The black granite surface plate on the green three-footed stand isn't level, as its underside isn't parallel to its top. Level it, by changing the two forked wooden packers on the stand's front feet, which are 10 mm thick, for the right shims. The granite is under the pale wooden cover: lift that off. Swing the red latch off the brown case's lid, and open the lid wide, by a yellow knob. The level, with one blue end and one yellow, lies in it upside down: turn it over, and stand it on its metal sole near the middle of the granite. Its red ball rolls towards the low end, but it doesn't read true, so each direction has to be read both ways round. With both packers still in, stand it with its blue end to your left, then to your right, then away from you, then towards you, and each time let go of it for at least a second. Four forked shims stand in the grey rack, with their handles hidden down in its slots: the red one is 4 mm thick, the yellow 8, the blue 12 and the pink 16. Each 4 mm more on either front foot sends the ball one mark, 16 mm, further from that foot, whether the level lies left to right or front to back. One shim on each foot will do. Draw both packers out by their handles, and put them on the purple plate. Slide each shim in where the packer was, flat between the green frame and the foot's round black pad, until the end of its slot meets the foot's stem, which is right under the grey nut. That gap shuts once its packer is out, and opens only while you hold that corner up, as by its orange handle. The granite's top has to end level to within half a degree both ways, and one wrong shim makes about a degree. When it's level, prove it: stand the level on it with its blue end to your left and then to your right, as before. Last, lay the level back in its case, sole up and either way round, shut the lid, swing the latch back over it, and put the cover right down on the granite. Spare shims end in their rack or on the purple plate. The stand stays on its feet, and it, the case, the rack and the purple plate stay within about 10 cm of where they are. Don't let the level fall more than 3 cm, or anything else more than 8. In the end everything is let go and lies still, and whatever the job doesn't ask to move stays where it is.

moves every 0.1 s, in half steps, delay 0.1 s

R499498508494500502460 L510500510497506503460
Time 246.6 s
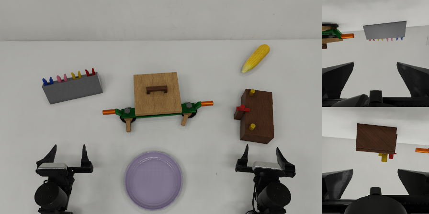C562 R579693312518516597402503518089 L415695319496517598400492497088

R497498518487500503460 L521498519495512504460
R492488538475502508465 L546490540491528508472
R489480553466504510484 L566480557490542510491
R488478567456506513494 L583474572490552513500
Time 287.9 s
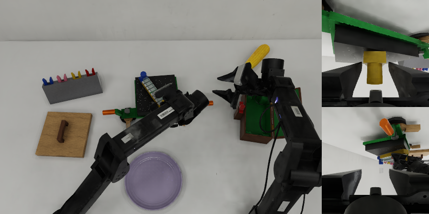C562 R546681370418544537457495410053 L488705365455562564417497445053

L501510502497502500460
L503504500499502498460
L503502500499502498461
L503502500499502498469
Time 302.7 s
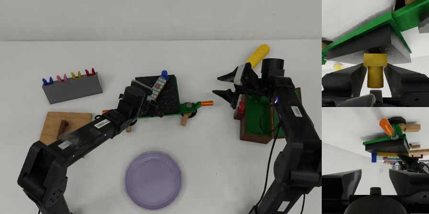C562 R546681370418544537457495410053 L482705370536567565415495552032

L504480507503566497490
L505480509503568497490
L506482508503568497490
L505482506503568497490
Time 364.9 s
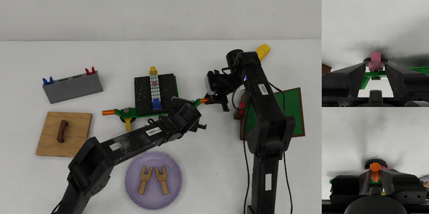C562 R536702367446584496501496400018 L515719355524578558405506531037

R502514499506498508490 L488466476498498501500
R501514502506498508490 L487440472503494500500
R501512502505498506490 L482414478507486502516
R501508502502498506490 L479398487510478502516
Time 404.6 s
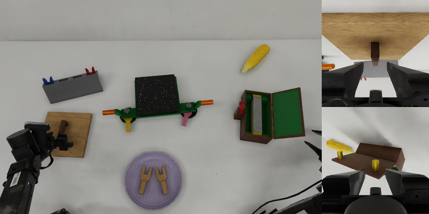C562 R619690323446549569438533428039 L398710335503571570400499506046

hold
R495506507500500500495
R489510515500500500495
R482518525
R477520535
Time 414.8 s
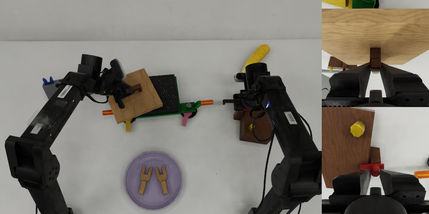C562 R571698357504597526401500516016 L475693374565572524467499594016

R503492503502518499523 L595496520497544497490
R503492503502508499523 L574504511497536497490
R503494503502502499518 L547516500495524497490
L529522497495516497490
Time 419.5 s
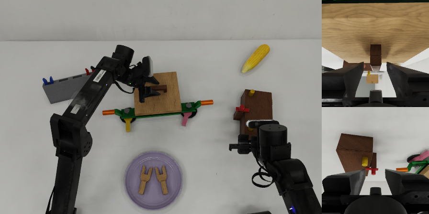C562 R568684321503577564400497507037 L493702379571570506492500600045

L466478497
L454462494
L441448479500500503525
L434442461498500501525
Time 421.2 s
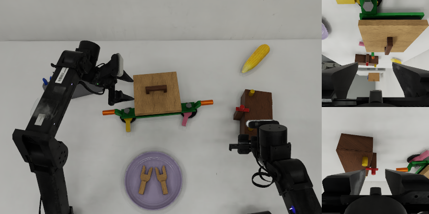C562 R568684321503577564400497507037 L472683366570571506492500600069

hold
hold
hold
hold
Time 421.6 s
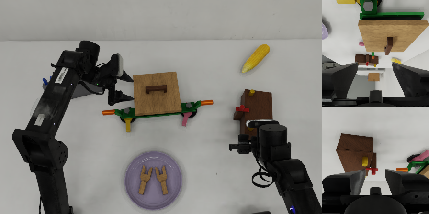C562 R568684321503577564400497507037 L472683366570571506492500600069

hold
hold
hold
hold
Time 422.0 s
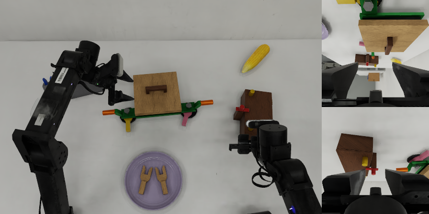C562 R568684321503577564400497507037 L472683366570571506492500600069

hold
hold
hold
hold
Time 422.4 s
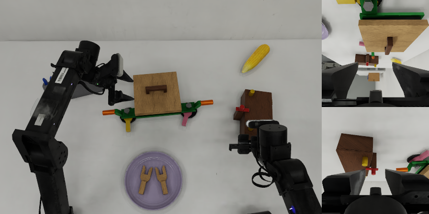C562 R568684321503577564400497507037 L472683366570571506492500600069

done
